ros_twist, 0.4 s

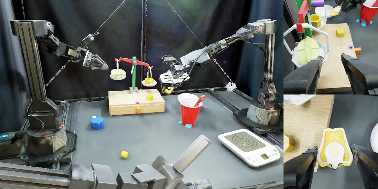R 249 -88 112, 63 11 -77, 17 -98 1, 47. L 313 217 230, -7 -93 -37, -100 8 -1, 25. Camera -745 287 525, 90 -21 -39, -23 -97 1

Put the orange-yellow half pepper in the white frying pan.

right_twist: {linear: {x: 0.032, y: -0.111, z: -0.031}, angular: {x: -0.01, y: -0.01, z: -0.21}}
right_gripper: {position: 0.029}
left_twist: {linear: {x: 0.001, y: 0.001, z: -0.002}, angular: {x: 0.00, y: -0.01, z: 0.00}}
left_gripper: {position: 0.024}
